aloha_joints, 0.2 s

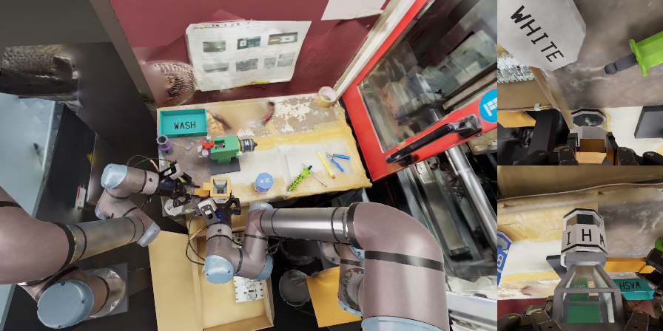R joints 159 -70 126 -165 -144 69, 261 -3 129, 83 -11 -55, 15 99 1, 68. L joints 41 -69 143 -201 -126 39, 291 86 72, -12 -75 -65, 99 -15 -1, 35. Camera 63 10 982, 32 -15 -94, -17 -98 10
[0.724, -1.202, 2.503, -3.507, -2.197, 0.674, 0.40, 2.770, -1.219, 2.197, -2.879, -2.506, 1.196, 0.78]

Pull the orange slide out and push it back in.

[0.711, -1.198, 2.498, -3.513, -2.188, 0.660, 0.00, 2.770, -1.219, 2.197, -2.880, -2.505, 1.196, 0.31]
